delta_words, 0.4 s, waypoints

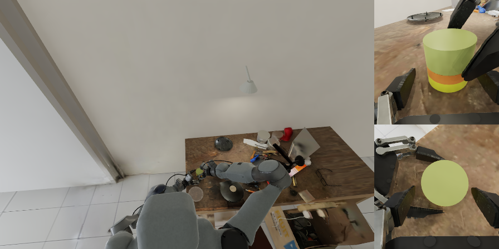R 63 1208 634, -43 82 37, 66 0 76, 79. L 55 1239 646, 71 29 64, 67 1 -75, 79. Camera 1250, -2 72 70, 100 3 0

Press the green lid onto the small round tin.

R right 2 up 8 near 2 tipaway 0 open 1 L up 6 near 8 cw 1 tipright 1 open 1
